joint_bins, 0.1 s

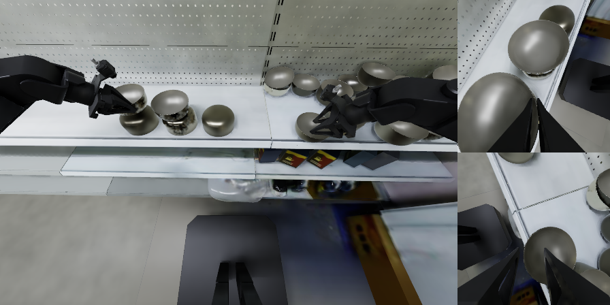R joints -53 68 65 -110 -64 24 51, 499 -254 97, 32 40 -86, 90 -42 14, 40. L joints 42 -64 -39 87 66 -54 -50, 549 328 123, 33 -53 -78, -91 -39 -12, 8. Torso joints 60. Base. Camera 217 24 428, 49 0 -87, 0 -100 0

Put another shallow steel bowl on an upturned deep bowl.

128 128 128 128 128 128 128 108 126 128 129 127 127 127 131 0 128 128 128 128
